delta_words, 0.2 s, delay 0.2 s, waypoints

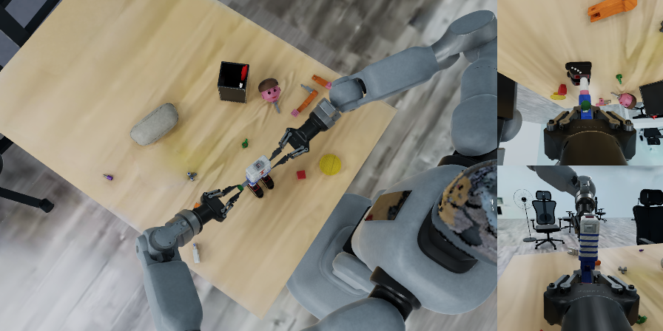R 51 1228 286, -74 26 -62, -65 0 76, 18. L -47 1223 209, 64 52 56, -65 -2 76, 19. Camera 1356, -1 97 22, 100 1 0

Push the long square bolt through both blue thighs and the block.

R right 0 tipaway 0 open 1 L right 2 down 1 near 1 tipnear 2 tipright 2 close 19
